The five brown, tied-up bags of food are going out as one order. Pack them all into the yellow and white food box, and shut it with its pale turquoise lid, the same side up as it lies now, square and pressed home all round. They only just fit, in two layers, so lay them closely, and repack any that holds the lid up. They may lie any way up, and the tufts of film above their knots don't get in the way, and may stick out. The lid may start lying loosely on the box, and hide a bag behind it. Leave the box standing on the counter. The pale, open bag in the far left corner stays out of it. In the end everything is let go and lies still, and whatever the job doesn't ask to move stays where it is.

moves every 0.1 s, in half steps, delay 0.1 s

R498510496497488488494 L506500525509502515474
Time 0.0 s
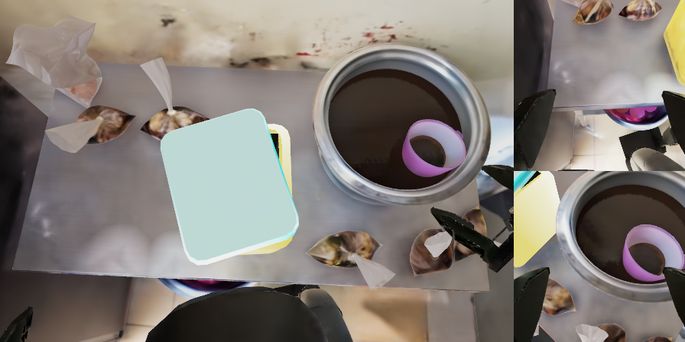C572 R559608280452560564581503558082e584603221 L425612249513559580599496487082e438600178

R499518492496476478494 L509502547517506532474
R499526490496464463500 L521502572524512547485
R497528490496456459500 L524506585525514553500
R496536483498450458500 L521506589529512557500
R494542479500448462500 L521506589528510559500
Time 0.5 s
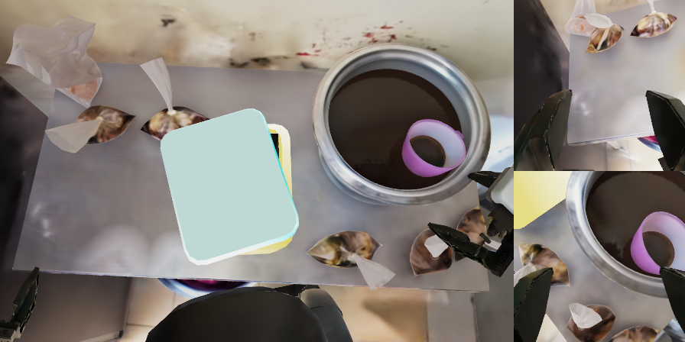C572 R559614277453574547563491577077e583599217 L428611263501545589594530483057e434605183

R489554471503442470500e493490467 L521506589530512559500
R483564464504440478500e490496463 L523504589530512559500
R476568457506440497500 L526506583530516559500
R470568457511444509500 L531508577531520557500
R472564457508454519500 L536510566533526555500
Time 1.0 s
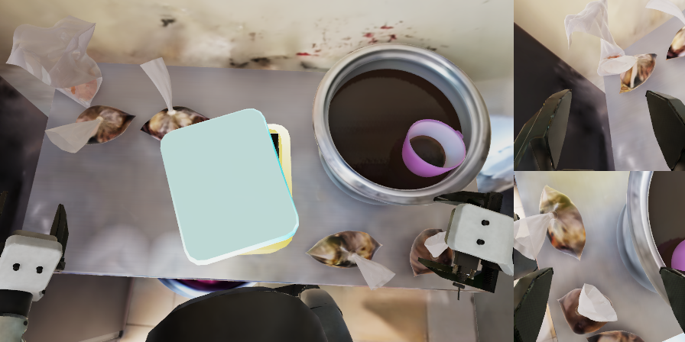C572 R555628269445578529525483595077e581599211 L433613282496523597570570486057e427605193

R474558461506464521500e490516479 L539512558533530551500e477466552
R479544470504474520500e495498487 L546514543532538547500e481466550
R482532474504480520500 L551516533530544543500
R489514489505488515500 L553516517528550539500
R495506493501494506500 L558522506523556536500
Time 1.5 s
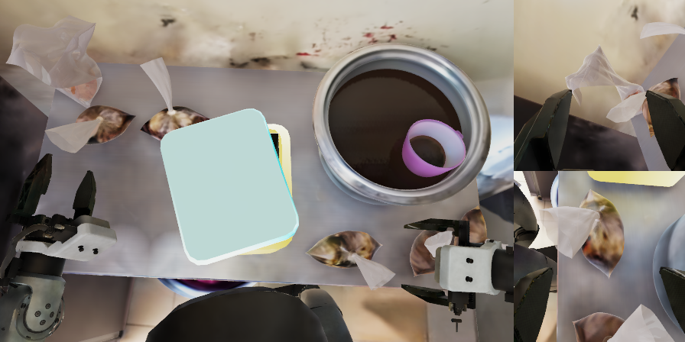C572 R551638263430568520509481598077e579603207 L441616292518502598537593491057e424597206

Re506472503 L559528488517558530500
Re506466503 L558532480514560525500
R496496502 L551532471510556519500
R495494506 L545514474515554514500e513498556
L546494482519550514500e507510531
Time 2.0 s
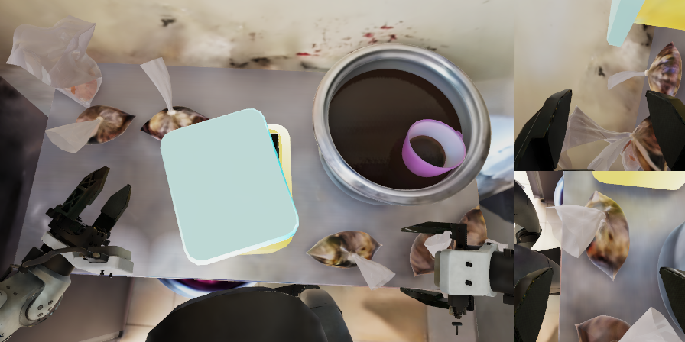C572 R551638263429568519508481598077e580600208 L454625288559503581513598488057e426587225

Re504476502 L544496486515544514500
Re504472502 L537492492513536511500
L527496491511528509500
L516492498509518507500
L510488501508510503500
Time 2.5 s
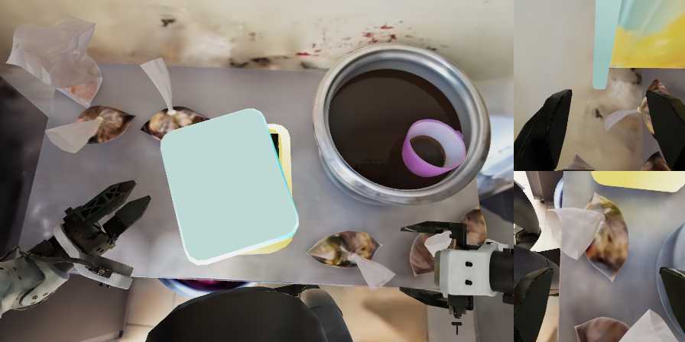C572 R551638263429568519508482598077e580598208 L460627285576504565502600491057e426589229

L506488505
L504492502
L504492502
L502492502
L502494502
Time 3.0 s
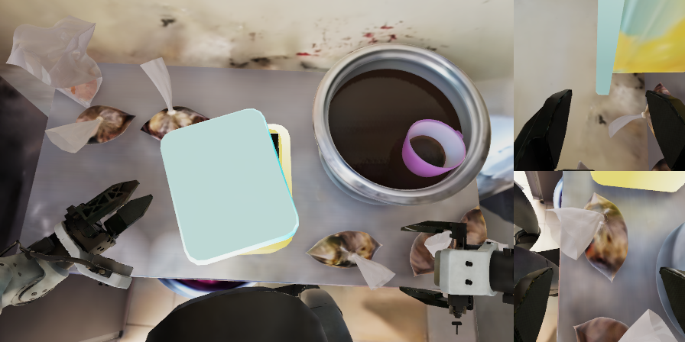C572 R551638263429568519508481598077e580598208 L461626285578503563501600493057e426590229

hold
hold
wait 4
R479524506504504500500 L517500510500496500484
R457550510510508501500 L532502519500492500484
R439568512510508499500 L545500529500488498491
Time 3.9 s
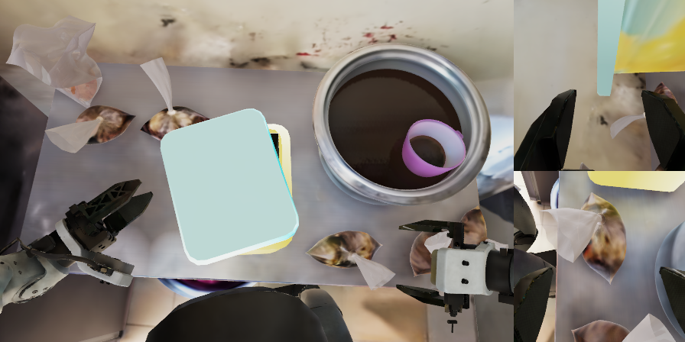C572 R548641264429567523511479597077e580600209 L463626286577504564500600494042e426590229

R434574514506506499500 L547498531500488498500
R436568514 L543494530500488500500
R441564512 L537490528502490500500
R451552507 L522490518502494498500
R461542504 L509492509
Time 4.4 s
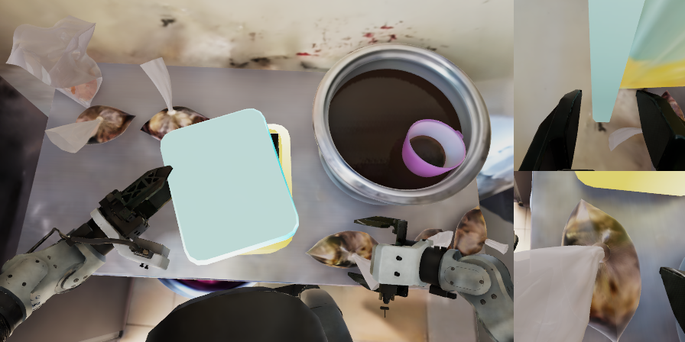C572 R535654269430566528515475596077e581607213 L471627292572505569500600493041e426592230

R478526498 L504490504
R488512497
R494504495
R494500497
R494498499
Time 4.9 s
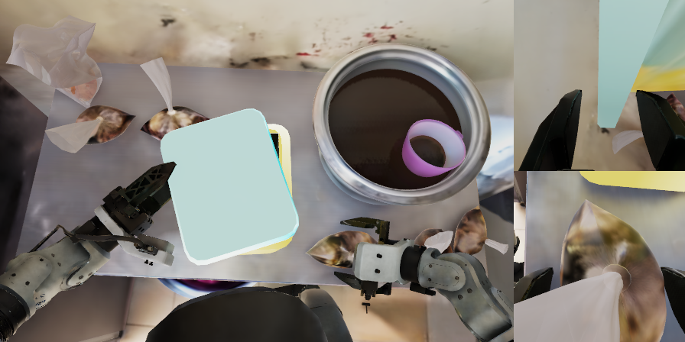C572 R533658269431567527515477596077e581610216 L472626292572504569500600494041e426592230

R494498499
R496498500
hold
hold
hold
R500500500500500500460 L500500500500500500466
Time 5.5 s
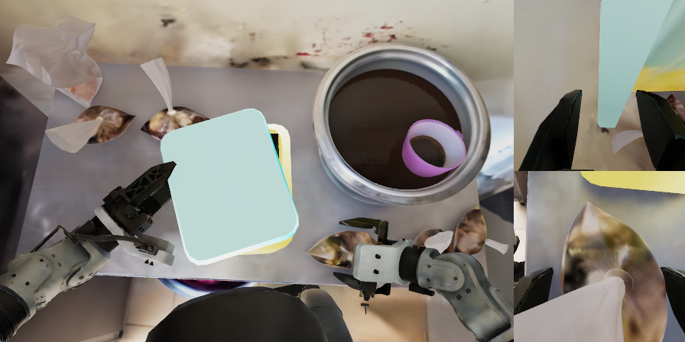C572 R532658269431567527514476596077e581610216 L472625292572504569501600494041e426592230

R502500500500500500460 L500500500500500500466
R502500500500500500473 L500500500500500500480
R502500500500500500481 L500502500500500500492
R502500500500502500483 L500502500500500500492
R502500502500502500483 L500502500500500500492
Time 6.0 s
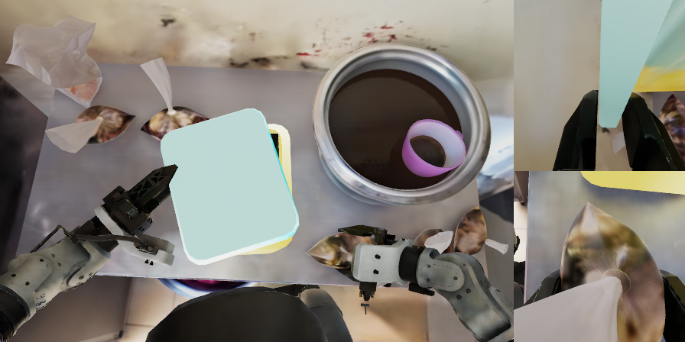C572 R532658269430567526514476596052e581609216 L472625292572503569501600494016e426592229

R504468500500502500484 L498484498504500502490
R506436499 L498466498508498503490
R502412498 L485456490510494503490
R500408504 L474456483510490501490
R502424504 L466472481506488501490
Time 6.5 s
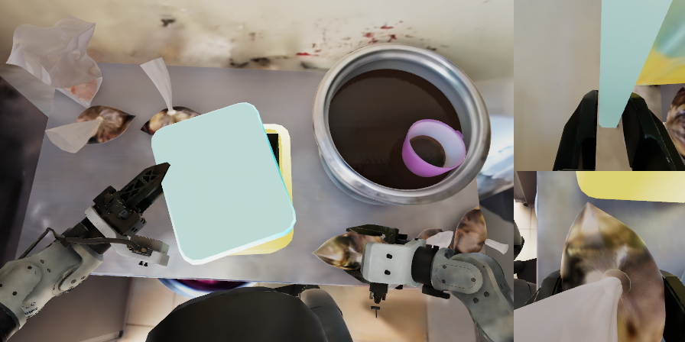C572 R534648268431568526515478596052e582604214 L469620291569502573500600497016e425591225

R502436504 L472484481504490500490
R502462504 L487494487
R500482502 L497496494
R500494500 L504498496
L502498498
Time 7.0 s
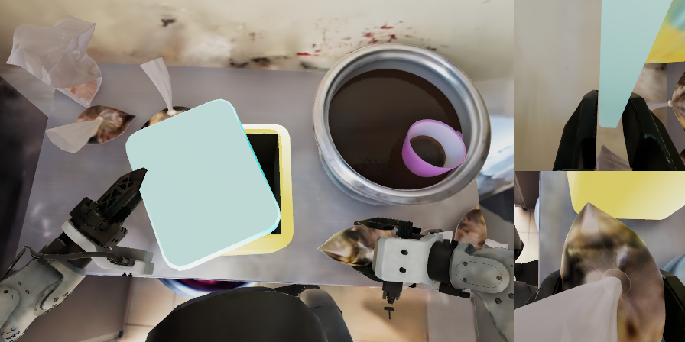C572 R534639268431567527514476596052e582601212 L463618289564501577500600499016e423591218

L502498498
L504498498
L504498498
hold
hold
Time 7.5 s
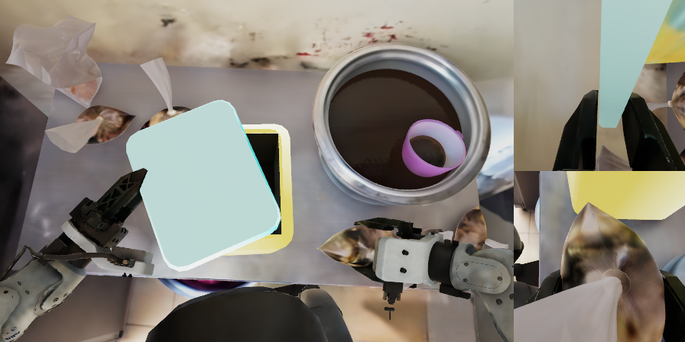C572 R534638268431567527515476596052e582601212 L464618289564501577500600499016e423591217

hold
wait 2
R488486503499484510490 L479500490500490500490
R478470504500470518490 L456500480500482500490
R467456507499456528490 L429502465500470500490
R463450506497450532490 L418504456498464502490
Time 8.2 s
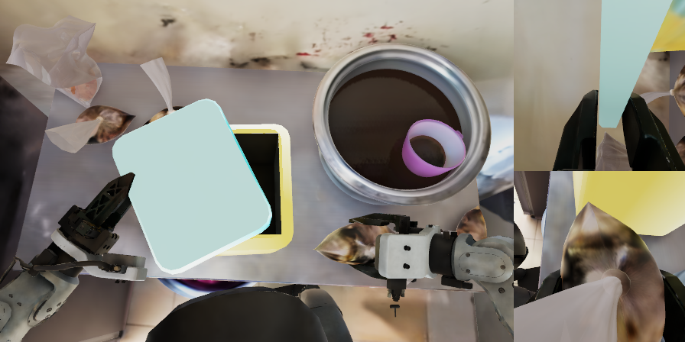C572 R531634269422561516502476597052e583602219 L457617286556499583500600501016e424591210

R461446506497446534490 L411506447496460502490
R463446506495446534490 L409508445496460502490
R461450506495444530490 L413514445496458500490
R461452508497442528490 L419518446496458500490
R457462510500442518490 L429528447498456500490
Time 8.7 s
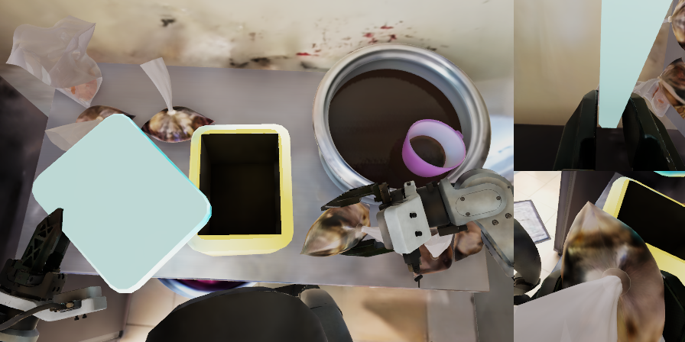C572 R522622271411542482468471590052e582603238 L437617275527499596500600501016e427592193

R452470513501440510490 L437540448498456500490
R450484515507442495490 L453556451496456498490
R450494521514446483490e433452606 L461570452496454498490
R451508525525454472490 L474584453496454500490
R451512527529458471490 L483594452494454499490
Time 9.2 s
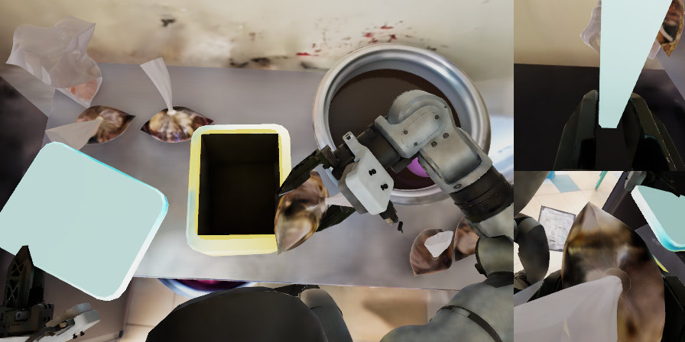C572 R507613275431547445428460556052e568601264 L424627264490496599499600504016e431597186

R455524528532466465490 L492604455492460499490
R457524532536470463490 L500606460490468497490
R460524534536476463490 L508604465488476499490
R464518537540478466490 L511598467486484499490
R470512535535482473490 L516582475488490499490
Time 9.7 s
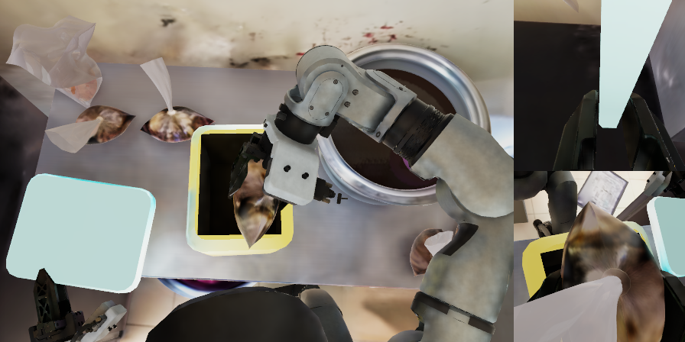C572 R495617279464576446407471522052e549585275 L423645259465496594499600504016e433612186

R473504533532486477490 L516572479490494499490
R477498532528490485490 L514556485492496499490
R481494528523494488490 L514548485494498501490
R490490523517498496490 L511530489
R496486518512502499490 L509516491
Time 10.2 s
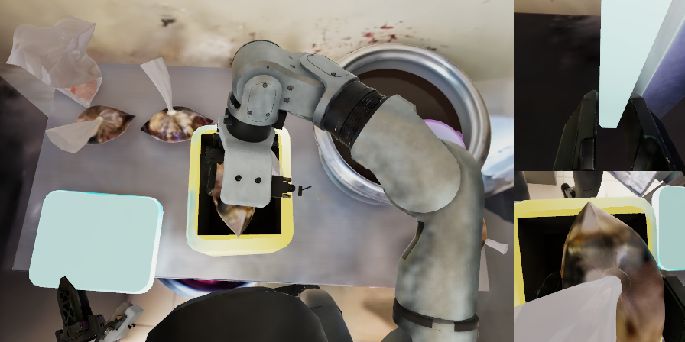C572 R490620282481588456402483507052e535578275 L424656257460498592499600502016e436621187

R498486516508504503490 L509508493496504500490
R495484514508502503490 L509506493
R495482512508502503490 L509506493
R497484512508502503490 L509506495
R497488510506502503490 L506504497
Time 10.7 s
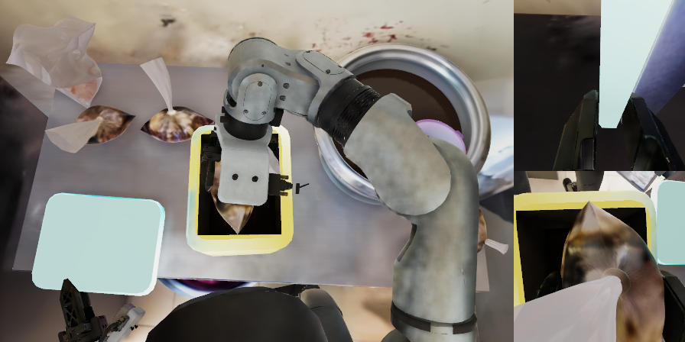C572 R490619283481589458402483507052e533577275 L424657256461499592499600500016e437621187

R497492506 L504502498
R498494504
hold
hold
hold
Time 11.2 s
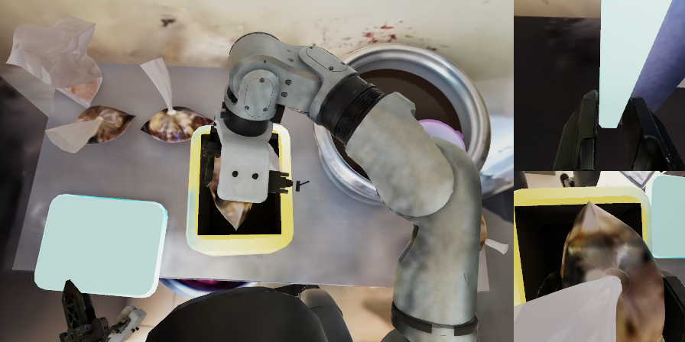C572 R490619284480589459402482508052e533577275 L425657256462500592499600500016e437621187

R497524506 L500508502
R493548509 L500516502
R497570510 L500522502498500502490
R501576508 L500526500
R504580504 L500516500
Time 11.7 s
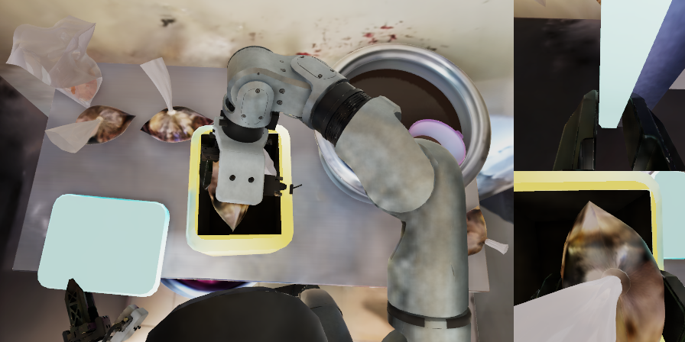C572 R489628285479589458402481508052e532581276 L425660257462500593499600499016e437623187

R504582502 L500510498
R504578502 L498506498
R504576502 L498506498
R504564502 L498506498
R504556502 L498506498
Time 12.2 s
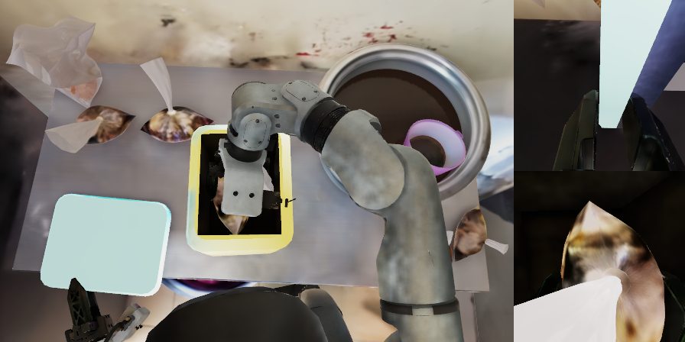C572 R489645285479589458402481508052e530590278 L425660257463499593499600500016e437624188

R504542502 L498506498
R504536502 L498506498
R504520500 L498506498
R504510500 L498504498
R504504498 L498504498
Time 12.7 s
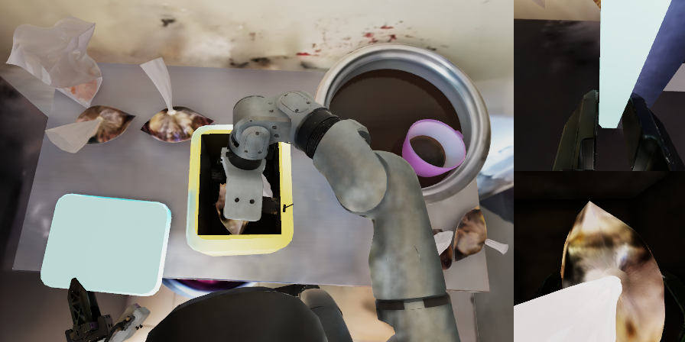C572 R489651285479589459402481508052e529595278 L425660257463499593499600501016e437624188

R504504498
R504504498
R504504498
R504504498
R502502498
hold
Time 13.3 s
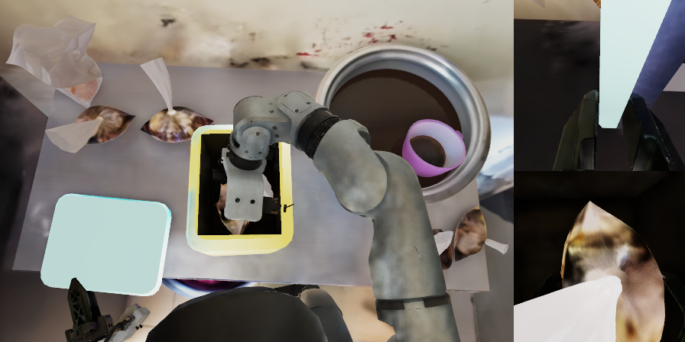C572 R489651285480589459402481507051e529595278 L425660257463499593499600501016e437624188

hold
hold
R500500500500500500514 L500500500500500500540
R500500500500500500508 L500500500500500500540
R500460500500504500500 L510494485504502500535
R500420500500508500500 L517488470506502499515
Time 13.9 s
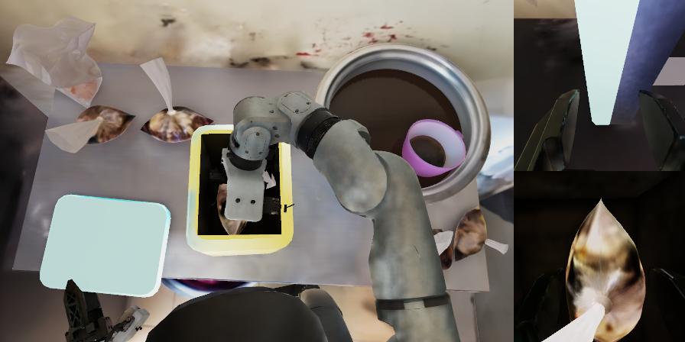C572 R490650285480589460402482507060e530592278 L425662255462502592499600497056e437622186

R496380498498510502500 L523468454500502498500
R493368489496512502500 L529448455498502496500
R520378480490510517500 L518402480489502493500
R547394470485506533500 L509370507481502490500
R578426459479500550500 L507398573489504491500
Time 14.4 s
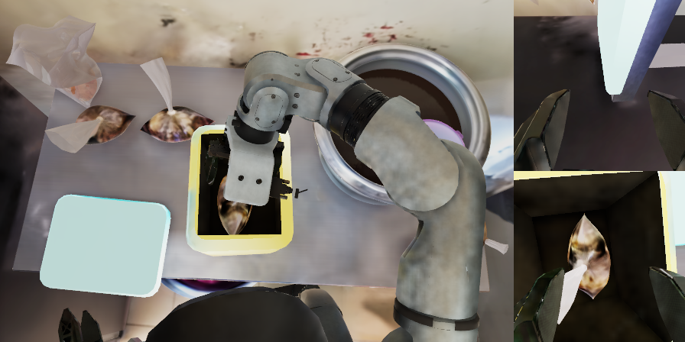C572 R495623286469587461405474518060e542579274 L428651244463518591502598482059e436613184

R587442450480494560500 L508442627505506494500
R606468446485500551500 L501486651510506499500
R616482449492508539500 L503522635498506500500
R623506452496518516500 L505524629479504492500
R627522458498526500500 L510518626461504484500e481548611
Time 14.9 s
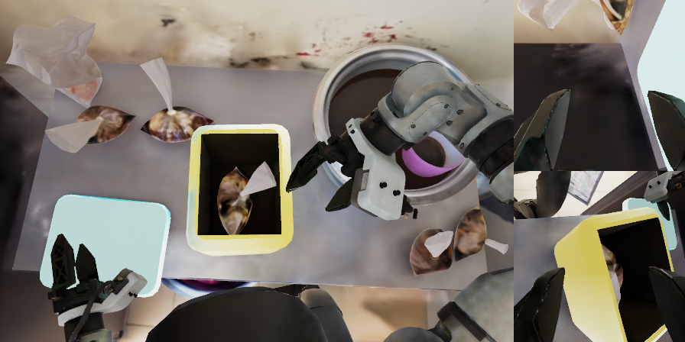C572 R521616278438568460421446531060e568580261 L430645276468517593506599484059e428615199

R628538462502532484500 L512498608450502477500e479514614
R630548465502536476500 L509484591444500474500
R630556467501538468500 L505480569444498476500
R631560471502540464500 L502478557448496477500
R627560474502542462500 L502480544452496479500
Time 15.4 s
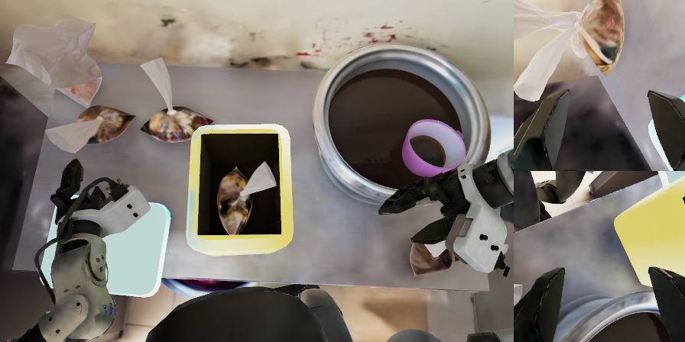C572 R550625271442579482426458553060e579582242 L433641298477556580523583449059e425616224

R625560476502542462500 L500476542458496480500
R609554477501536466500 L500478538462496482500
R599548478499532468500 L502474538468498483500
R579540478496526476500e499496488 L499472534473498487500
R564534480496522480500e498494496 L499472532477498488500
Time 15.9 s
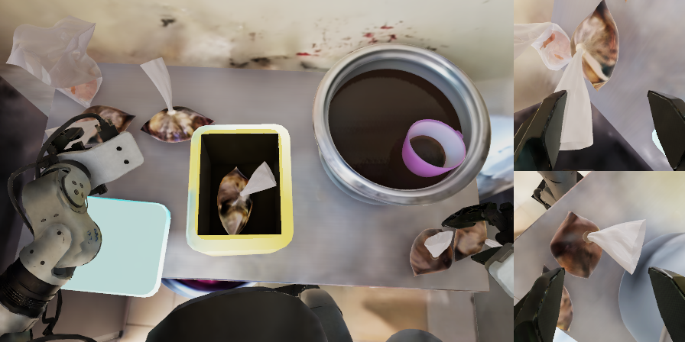C572 R572634267458591501436470571060e580583233 L435638306486580558534559427059e427608239

R540520486495512485500 L499472530483498490500
R516506498499504494500 L499470530487498491500
R508504497 L498472522494498495500
R506504497 L496474516
R503504494 L497474512506500499500
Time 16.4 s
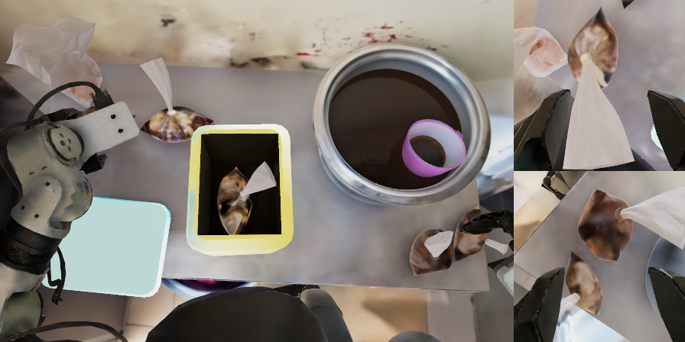C572 R577636267463593502438474574060e580582233 L434637309490589545538546420059e430604246

R503504492 L503472514510502499500
R503504494 L503470514510502499500
L503468514512500499500
L499476512510500501500
L497486508
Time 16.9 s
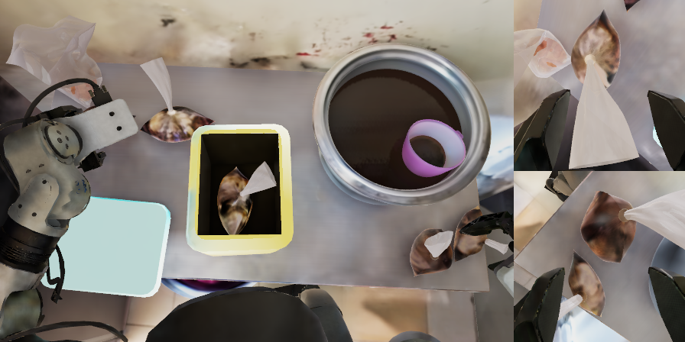C572 R577637266464593500438475574060e580582233 L435635310491588547538547420060e430604246

L498490504
L500494502
hold
hold
hold
L490526517502502500523
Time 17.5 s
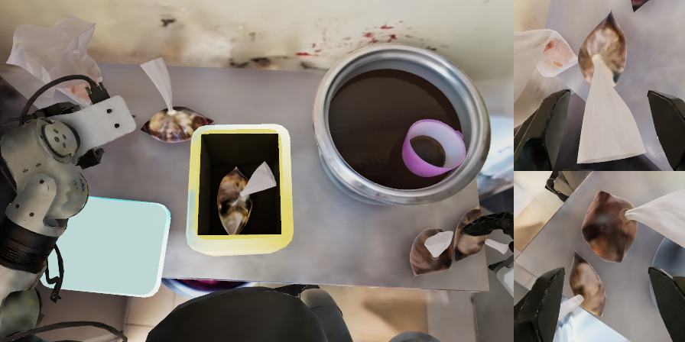C572 R577637266464593500438476574060e580582233 L435633311490587549538549421060e431605247

L479552532504502502523
L474574542504502502513
L475576546
L480572544
L482570542
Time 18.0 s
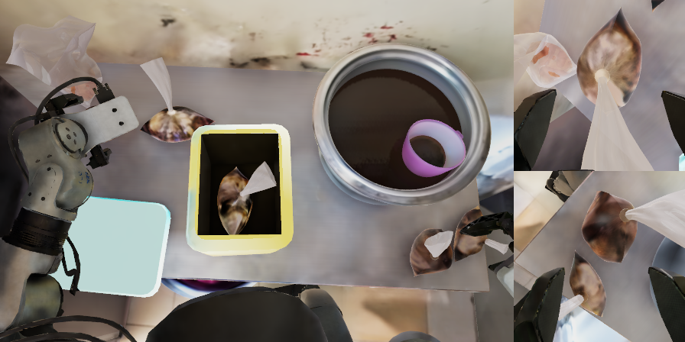C572 R577637266464593500438476574060e580582233 L431647320491585552537552423081e435610250

L481560530
L484548523
L487524513
L494512503
L496504500
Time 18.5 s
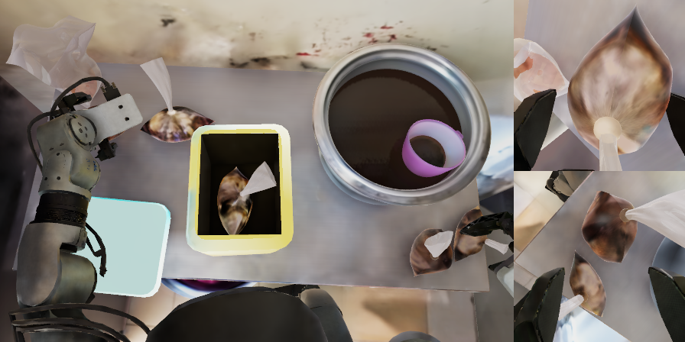C572 R577637266464593500438476574060e580582233 L429656324490585552538551423081e441612255

hold
hold
hold
hold
hold
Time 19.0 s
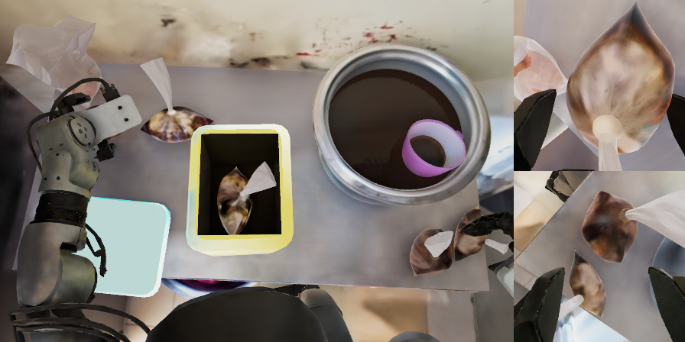C572 R577637266464593500438476574060e580582233 L429656324489585551537551422081e441612255

hold
hold
hold
L500502502502500498460
L500502502500498498460
L500504504500498498471
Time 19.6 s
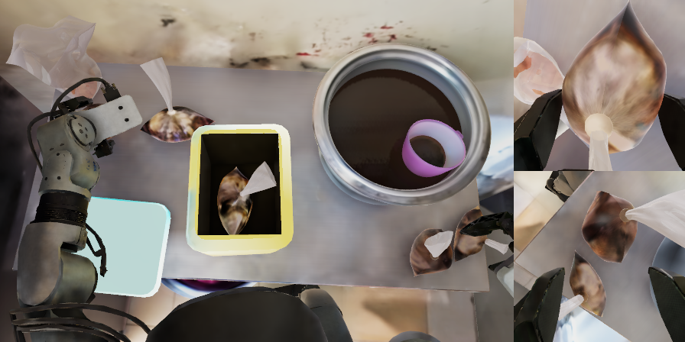C572 R577637266464593500438476574060e580582233 L429656325489585552536552422065e441612255

L498504504500498498475
L498504502500500500475
L500502500500500500476
L503460492
L503418486500502500490
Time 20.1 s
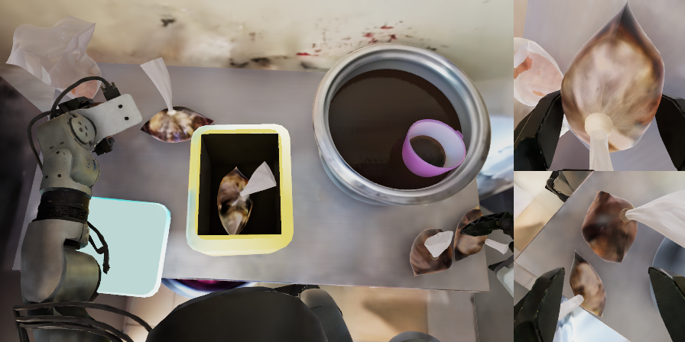C572 R577637266464593500438476574060e580582233 L429655325490585551537551422064e440611255

L526394484502522504490
L546394484503542508490
L560414484505558513490
L564426482505566515490
L566434482505570515490
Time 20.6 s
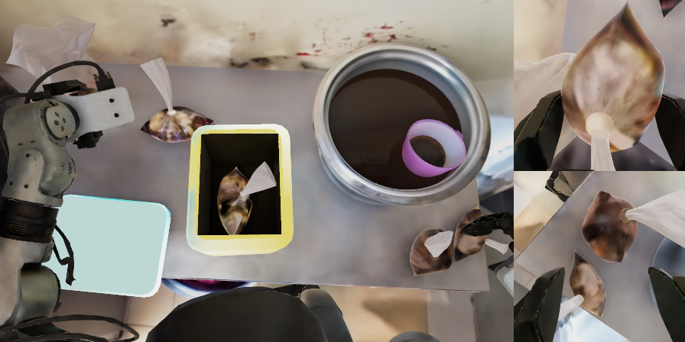C572 R577637266464593500438476574060e580582233 L436635321499584554510554417063e433604250

L566432482505570513490
L568434481505568511490
L566436478503568510490
L569444473501566512490
L571450469499566512490
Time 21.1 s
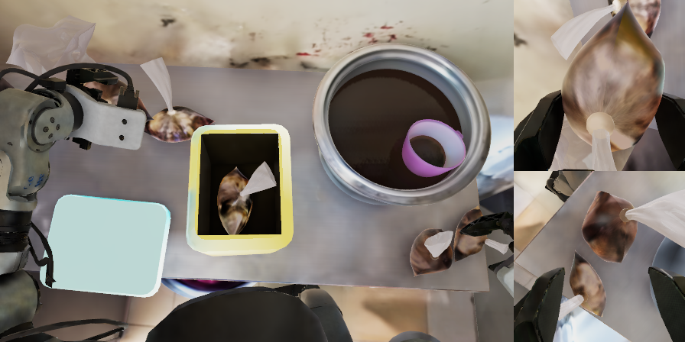C572 R577637266464593500438476574060e580582233 L450621316517584552461554426063e433598249

L576460459495566514490
L581466456493564513490
L585476450488564515490
L590482447486562517490
L590492439484560519490e530470521
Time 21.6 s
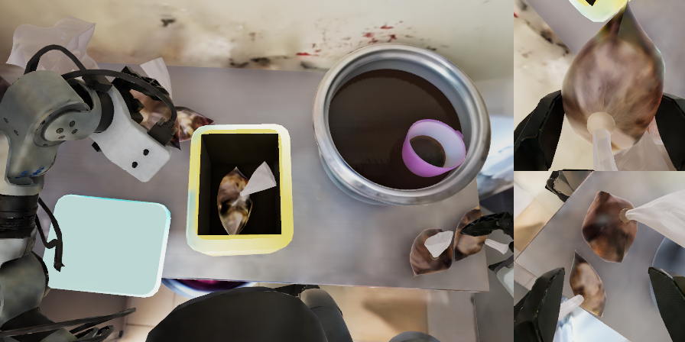C572 R577637266464593500438476574060e580582233 L468615307526590535423541452063e438593253

L593500435482560520490e533458515
L593512431478556522490
L593522431476552522490
L575524437478542518490
L566520444480536516490
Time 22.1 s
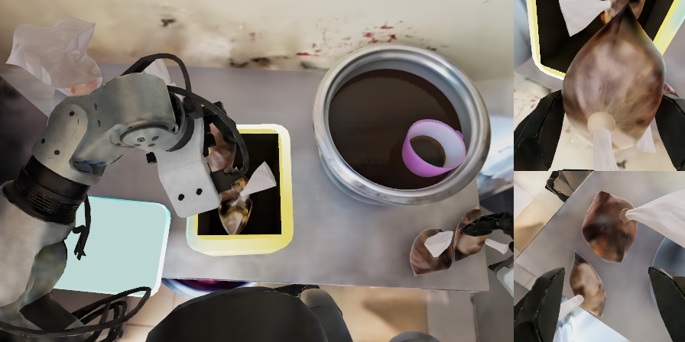C572 R577637266464593500438476574060e580582233 L488616293519597514403521485063e446585258

L552514457483528512490
L544510464485522509490
L522504480490510503490
L509500491494502499490
L502496498
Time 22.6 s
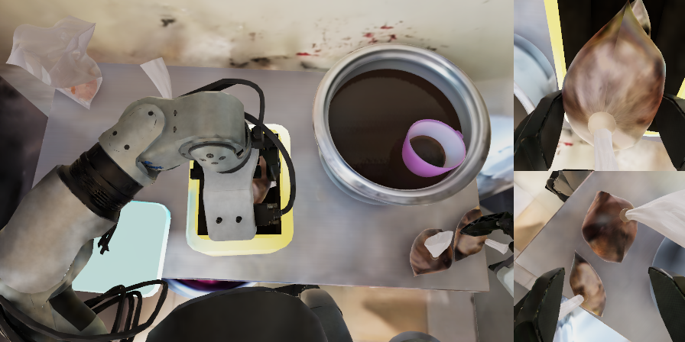C572 R577637266464593500438476574060e580582233 L495619287512599503401512499063e453582260

L504496498
L504496498
L504496498
L504496500
L502496500
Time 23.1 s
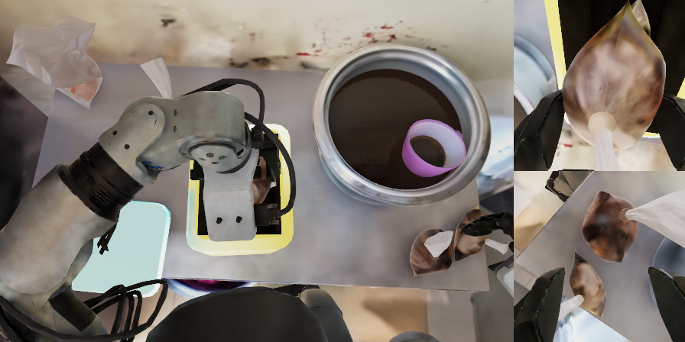C572 R577637266464593500438476574060e580582233 L495618287512599503401512498063e453581260

hold
hold
hold
hold
R488524503506500505522 L494524501494500501490
R474548503511498509522 L490550503488502503490
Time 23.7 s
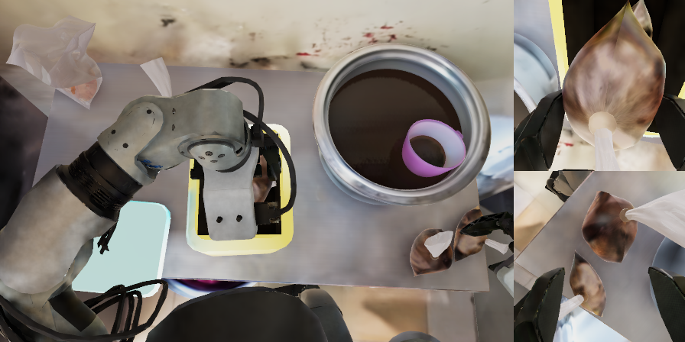C572 R577638267463593502438473574068e580583233 L496619287513599502401513498063e454583261

R468570499507498509513 L490572503483502504490
R469580491502500504500 L492578503485502505490
R473576491e500496516 L494576503489500505490e511522509
R474568495e497484530 L496574504491500505490e513518507
R480552500 L494566503495500506490
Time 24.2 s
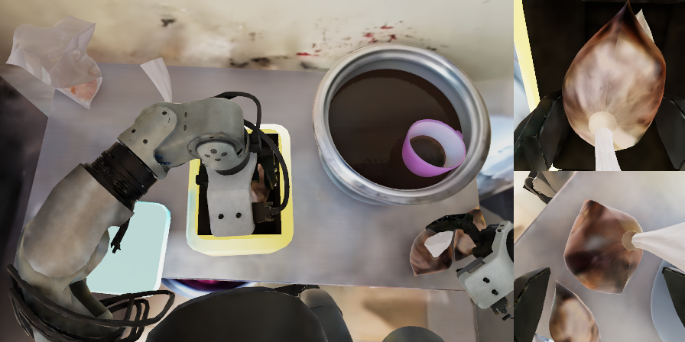C572 R570653265459591504440469574081e581586232 L495634287512599490401512498063e455589263

R481534512 L494560501
R490520503 L494546501
R496510500 L492542501
R498504500e497494510 L488534499497502508490
Re497494510 L486528499497500508490e508502503
